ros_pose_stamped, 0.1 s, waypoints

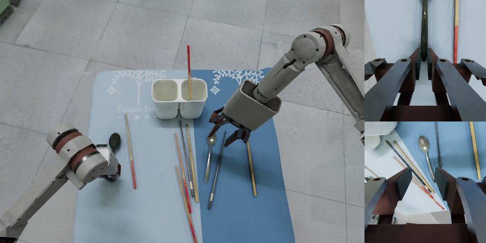R 583 24 118, -10 27 -96, -49 -85 -19, 39. L 511 317 23, 0 -1 -100, 0 -100 1, 9. Camera 370 145 718, 40 -4 -92, -4 -100 3
right_pose: {position: {x: 0.5830, y: 0.0237, z: 0.1182}, orientation: {x: -0.958, y: 0.248, z: 0.081, w: 0.119}}
right_gripper: {position: 0.0389}
left_pose: {position: {x: 0.5111, y: 0.3168, z: 0.0234}, orientation: {x: 1.000, y: 0.000, z: -0.001, w: 0.003}}
left_gripper: {position: 0.0094}

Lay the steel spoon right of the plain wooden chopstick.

right_pose: {position: {x: 0.5550, y: 0.0316, z: 0.0906}, orientation: {x: -0.989, y: 0.140, z: 0.024, w: 0.034}}
right_gripper: {position: 0.0404}
left_pose: {position: {x: 0.5108, y: 0.3173, z: 0.0161}, orientation: {x: 1.000, y: 0.004, z: -0.003, w: 0.001}}
left_gripper: {position: 0.0020}
